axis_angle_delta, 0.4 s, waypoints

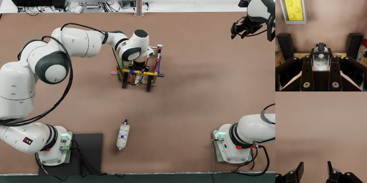R 497 -521 318, 0 1 -100, 2 -100 -1, 52. L 407 20 42, -18 4 -98, -16 -99 -1, 32. Camera -85 30 1055, 34 0 -94, -1 -100 0

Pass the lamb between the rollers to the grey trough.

right position: 0.0 0.0 0.0; rotation: -0.33 0.72 0.61 0.1; gripper: 5.2
left position: -0.1 0.0 2.1; rotation: -0.87 0.13 -0.47 0.1; gripper: 0.0
